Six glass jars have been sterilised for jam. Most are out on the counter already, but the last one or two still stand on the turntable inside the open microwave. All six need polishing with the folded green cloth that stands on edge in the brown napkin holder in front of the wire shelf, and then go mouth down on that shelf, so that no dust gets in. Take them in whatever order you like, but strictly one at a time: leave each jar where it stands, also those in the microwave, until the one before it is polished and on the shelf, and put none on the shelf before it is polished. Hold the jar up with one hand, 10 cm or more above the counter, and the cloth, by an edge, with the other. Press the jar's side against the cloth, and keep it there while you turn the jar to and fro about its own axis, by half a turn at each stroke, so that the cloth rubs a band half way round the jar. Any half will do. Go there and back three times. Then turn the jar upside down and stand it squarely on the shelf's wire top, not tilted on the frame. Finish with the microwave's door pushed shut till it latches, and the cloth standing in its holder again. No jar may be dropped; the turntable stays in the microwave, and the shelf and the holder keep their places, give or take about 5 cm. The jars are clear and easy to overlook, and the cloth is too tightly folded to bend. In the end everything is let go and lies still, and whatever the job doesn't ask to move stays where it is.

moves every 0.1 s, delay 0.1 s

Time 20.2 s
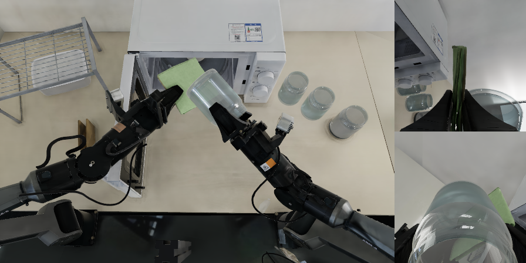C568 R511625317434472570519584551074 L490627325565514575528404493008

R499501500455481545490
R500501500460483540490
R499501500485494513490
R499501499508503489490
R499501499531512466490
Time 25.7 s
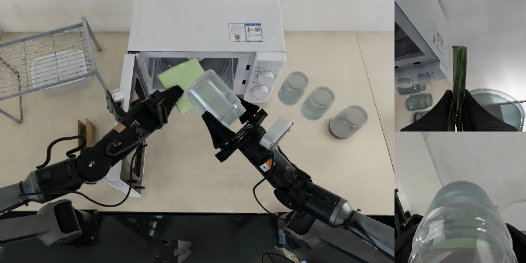C568 R510624315433473569563527573074 L490627325565514575528404493008

R502503502549522447490
R502503502549522447490
R502503502549522448490
R502504503548522448490
R502504503548522448490
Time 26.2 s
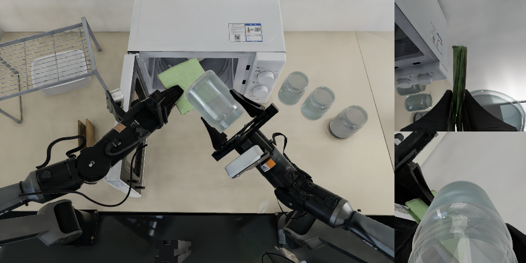C568 R509624315433474569564432536074 L490627325565514575528404493008

R502504503543520454490
R502504503538517459490
R502503503512507485490
R502504503489497508490
R502504503468488530490
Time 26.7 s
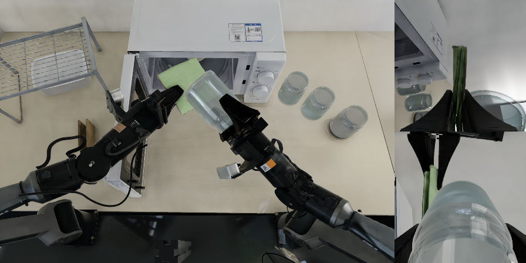C568 R509624314434473570525404486074 L490627325565514575528404493008

R501504503456483543490
R500504502451481548490
R500503502449480550490
R500503501449479551490
R500502501449479552490
